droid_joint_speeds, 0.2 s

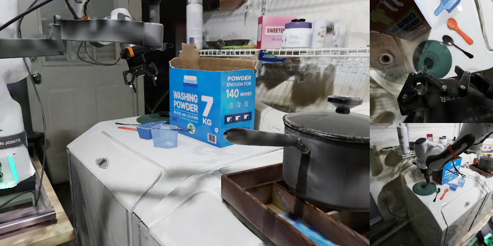R joints -37 10 62 -123 -36 128 -22, 549 167 140, 21 -25 -94, -91 31 -29, 83. Camera -10 -1000 307, 53 81 -24, 84 -55 0

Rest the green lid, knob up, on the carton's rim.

[0.11, 0.47, -0.23, 0.43, 0.10, -0.16, 0.31, 0.00]
